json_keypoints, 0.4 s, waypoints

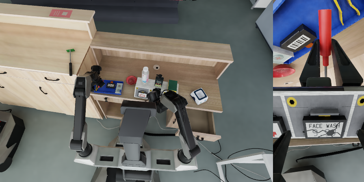R 408 -147 87, 76 -11 -64, -15 -99 -1, 95. L 525 320 79, 36 0 -93, 62 75 24, 16. Camera -152 -27 1104, 51 3 -86, 6 -100 -1
{"right": {"points": [317.3, -134.0, 164.5, 416.7, -90.1, 87.7, 400.0, -203.8, 87.1]}, "left": {"points": [481.2, 320.9, 191.0, 535.8, 333.7, 83.5, 513.9, 306.9, 75.0]}}

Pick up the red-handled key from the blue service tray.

{"right": {"points": [317.4, -133.9, 164.7, 416.7, -89.8, 87.6, 399.8, -204.2, 87.1]}, "left": {"points": [483.9, 323.0, 185.2, 522.2, 329.5, 71.2, 513.8, 311.5, 69.1]}}
